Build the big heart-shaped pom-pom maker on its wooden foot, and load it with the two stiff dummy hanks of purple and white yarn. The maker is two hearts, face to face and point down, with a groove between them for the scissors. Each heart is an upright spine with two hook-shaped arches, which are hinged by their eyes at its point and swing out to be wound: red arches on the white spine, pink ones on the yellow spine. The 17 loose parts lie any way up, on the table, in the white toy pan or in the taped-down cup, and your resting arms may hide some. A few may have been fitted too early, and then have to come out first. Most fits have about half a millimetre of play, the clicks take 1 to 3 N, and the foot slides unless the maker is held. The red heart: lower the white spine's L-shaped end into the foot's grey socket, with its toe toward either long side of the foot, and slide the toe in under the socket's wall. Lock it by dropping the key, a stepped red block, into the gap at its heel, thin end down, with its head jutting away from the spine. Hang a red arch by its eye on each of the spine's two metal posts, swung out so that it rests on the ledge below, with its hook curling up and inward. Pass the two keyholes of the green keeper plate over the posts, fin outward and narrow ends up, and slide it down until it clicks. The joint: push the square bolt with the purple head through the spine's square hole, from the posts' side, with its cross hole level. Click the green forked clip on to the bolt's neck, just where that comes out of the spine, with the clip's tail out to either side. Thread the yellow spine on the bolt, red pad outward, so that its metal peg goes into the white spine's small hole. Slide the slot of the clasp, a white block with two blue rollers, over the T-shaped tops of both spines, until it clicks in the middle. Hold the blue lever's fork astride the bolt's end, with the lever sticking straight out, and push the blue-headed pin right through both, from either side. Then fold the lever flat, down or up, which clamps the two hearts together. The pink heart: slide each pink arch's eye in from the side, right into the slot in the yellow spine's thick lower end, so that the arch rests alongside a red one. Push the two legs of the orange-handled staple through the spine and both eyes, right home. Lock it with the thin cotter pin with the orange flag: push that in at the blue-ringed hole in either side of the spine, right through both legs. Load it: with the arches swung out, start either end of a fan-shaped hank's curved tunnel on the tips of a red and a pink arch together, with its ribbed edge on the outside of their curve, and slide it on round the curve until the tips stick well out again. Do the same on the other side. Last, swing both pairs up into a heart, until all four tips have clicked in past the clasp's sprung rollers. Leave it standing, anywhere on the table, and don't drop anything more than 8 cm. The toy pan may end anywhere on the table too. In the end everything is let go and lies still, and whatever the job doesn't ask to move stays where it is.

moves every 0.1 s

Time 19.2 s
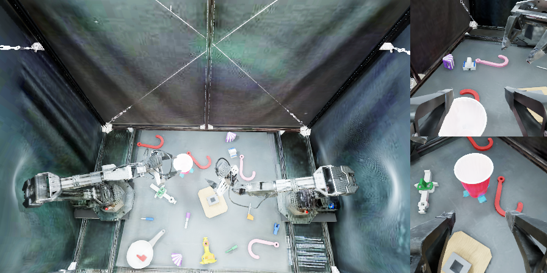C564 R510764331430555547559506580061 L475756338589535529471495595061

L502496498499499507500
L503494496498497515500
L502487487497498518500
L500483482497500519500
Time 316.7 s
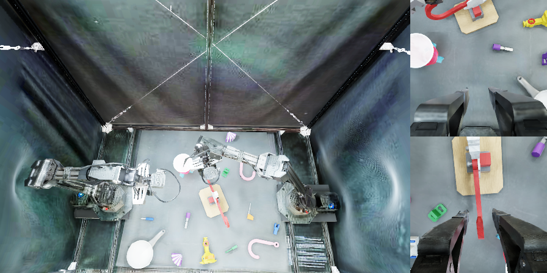C564 R510772329515592463404504472028 L454738305538592499502500600023

R507485512507519495500
R507487514507520495500
R507489513507521495500
R508490512507521496500
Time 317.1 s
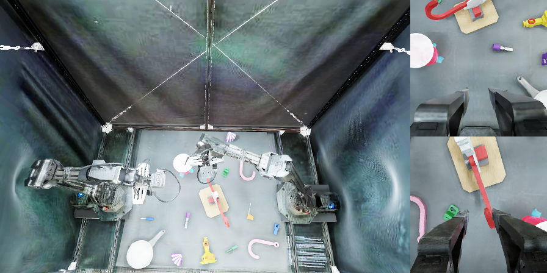C564 R511768331513593467401512497028 L454738305538592499502500600023

R509491512507521496500
R509494512507521495500
R509495512506522496500
R509497512506521496500
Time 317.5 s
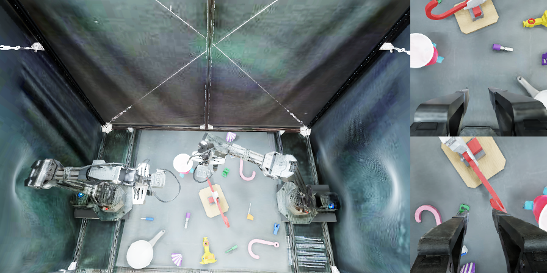C564 R512767333510595471405518524028 L454738305538592499502500600023

R510497513506522496500
R510498512506522496500
R510499512506521496500
R510500512506521496500
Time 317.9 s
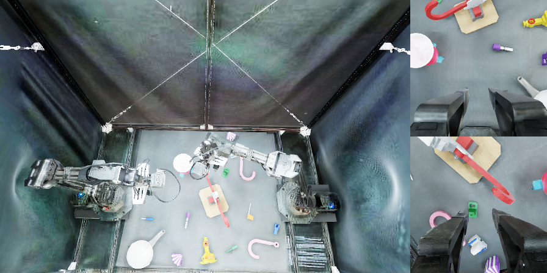C564 R514768336508596474416520550028 L454738305538592499502500600023

R509502512506522496500
R510502512506522497500
R510503510506522497500
R510505512506521497500
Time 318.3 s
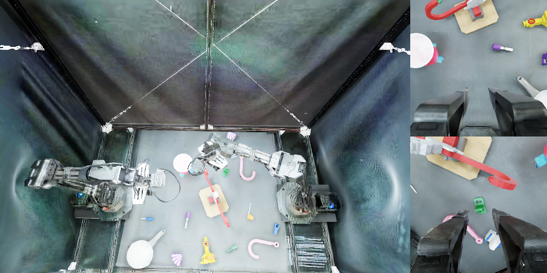C564 R516769338507597478433520572028 L454738305538592499502500600023

R510506511506521497500
R511508511506522497500
R511508512506522498500
R511509512506522498500
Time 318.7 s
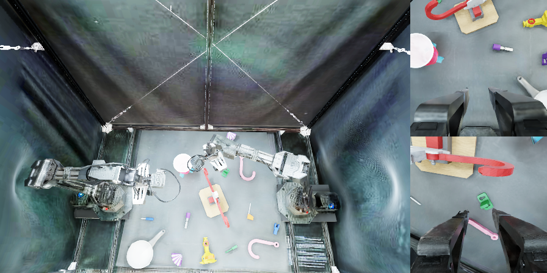C564 R519773340505598483456518588028 L454738305538592499502500600023

R511510511506522498500
R511512511506521499500
R512513511506521499500
R512514511506522499500
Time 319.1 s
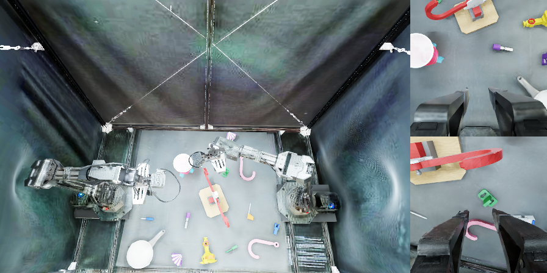C564 R522777341504599487482513597028 L454738305538592499502500600023

R513515511505522499500
R514517510505521499500
R514518511506521499500
R514519510506522500500
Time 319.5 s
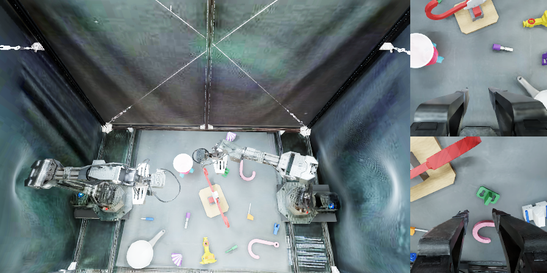C564 R525784343502600492509508599028 L454738305538592499502500600023

R516521510506522500500
R515520509505521500500
R515519509505518500500
R513516508504514500500
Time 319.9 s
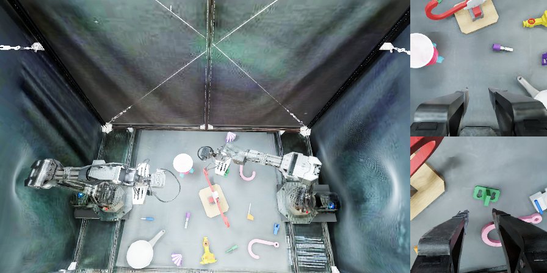C564 R529791344501600496533503594028 L454738305538592499502500600023

R511512507504511501500
R510510507503509500500
R509508506503507500500
R509508506502506500500
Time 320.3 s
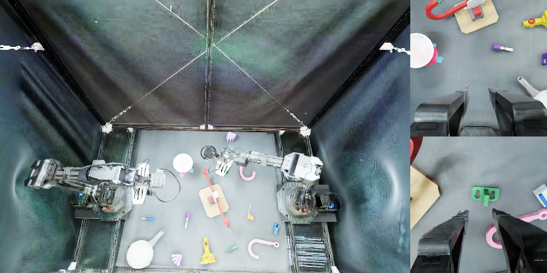C564 R531794344500600498543502590028 L454738305538592499502500600023

R509507506502506500500
R508507507502507500500
R508507507502506500500
R506504506502504500500
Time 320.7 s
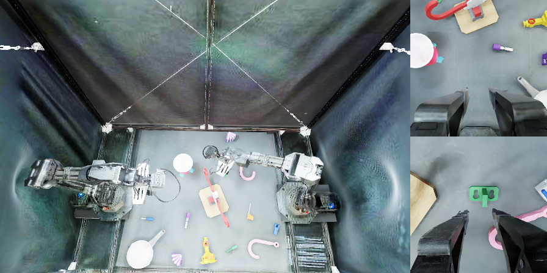C564 R532797345500600499549501587028 L454738305538592499502500600023

R505501507
R505500506
R505500506
R504500506
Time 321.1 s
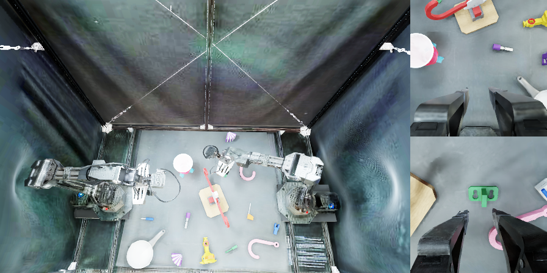C564 R533797345500600499550501587028 L454738305538592499502500600023

R504501506
R503501505
R503500504
R503500503
R503500503
R503501503
R502500504
R502500503
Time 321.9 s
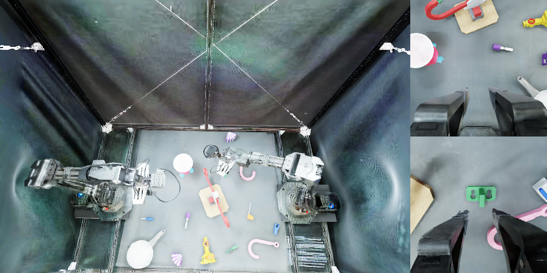C564 R533797346500600500550500586028 L454738305538592499502500600023

R502500503
R502500502
R502500502
R501500502
R501501502
R502500503
R502501502
R502501502
R501500503
R502500502
R501500502
R502500502
R502509503501500501500
R502516503
R502519503
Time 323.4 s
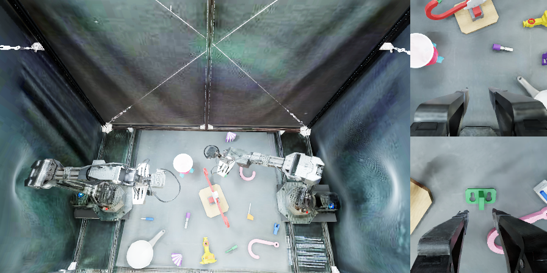C564 R533799346498600501550500586028 L454738305538592499502500600023

R502516502
R503516501
R503516502
R503515502
